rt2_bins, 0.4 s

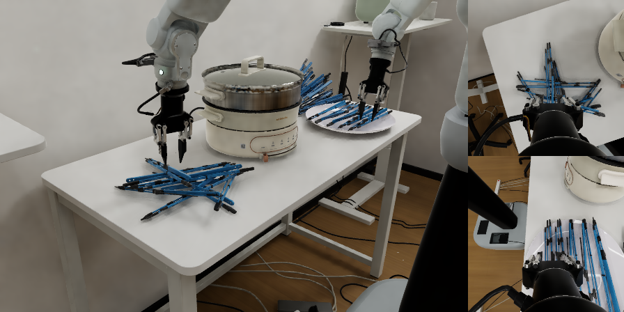R 409 -321 49, -5 35 -93, 100 -1 -6, 38. L 570 372 78, 11 -4 -99, -30 -95 1, 37. Camera -132 948 483, 61 -69 -40, -75 -66 0

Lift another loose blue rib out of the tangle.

0 129 129 136 127 127 128 131 129 128 118 128 128 128 147
